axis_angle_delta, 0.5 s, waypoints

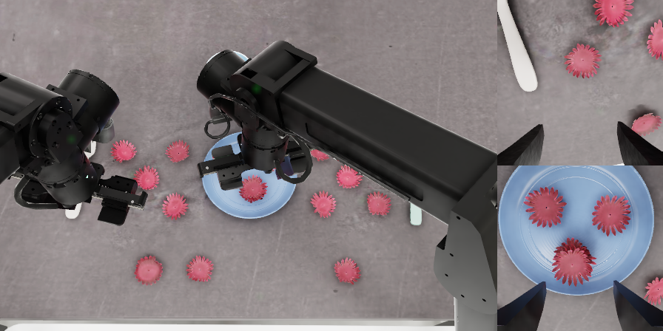R 276 -25 71, -1 1 -100, 27 -96 -1, 52. L 221 203 90, -1 0 -100, -24 -97 0, 57. Camera -5 6 730, 42 -2 -91, 0 -100 2

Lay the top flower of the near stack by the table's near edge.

right position: 0.1 0.5 -1.1; rotation: -0.80 -0.33 -0.51 0.6; gripper: 5.3
left position: 0.5 0.9 0.4; rotation: -0.45 -0.80 -0.40 0.6; gripper: 5.7
